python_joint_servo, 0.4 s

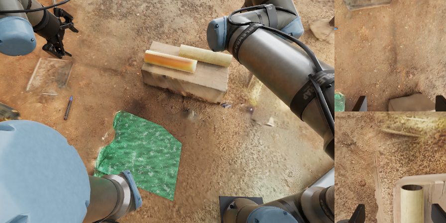R joints -73 -102 -98 -54 78 120, 649 -274 294, 29 -14 -95, -92 24 -32, 87. L joints -61 -90 -104 -61 75 -49, 572 365 347, 36 -8 -93, 90 -22 36, 87. Camera 82 -8 834, 42 3 -91, 3 -100 -2
right.servo_j([-1.273, -1.782, -1.713, -0.948, 1.356, 2.102])
right.gripper.move(0.087)
left.servo_j([-1.063, -1.569, -1.822, -1.066, 1.317, -0.852])
left.gripper.move(0.087)

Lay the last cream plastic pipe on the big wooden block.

right.servo_j([-1.422, -1.658, -1.717, -1.041, 1.398, 1.955])
right.gripper.move(0.088)
left.gripper.move(0.088)
